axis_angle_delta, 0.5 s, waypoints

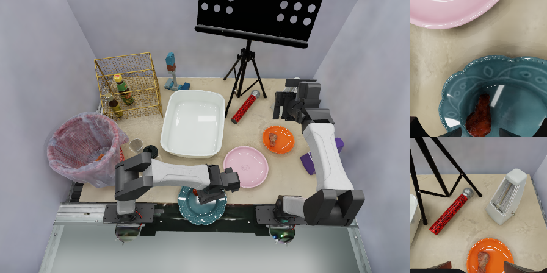R 341 -308 230, 75 1 -67, 0 -100 -1, 74. L 84 31 37, 21 6 -98, -93 -31 -22, 55. Camera -169 -5 954, 49 1 -87, 1 -100 0

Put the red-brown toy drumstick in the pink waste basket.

right position: 0.0 0.0 0.0; rotation: 0.00 0.87 0.50 0.1
left position: 0.4 0.1 -1.5; rotation: 0.04 0.54 0.84 0.8; gripper: 5.5
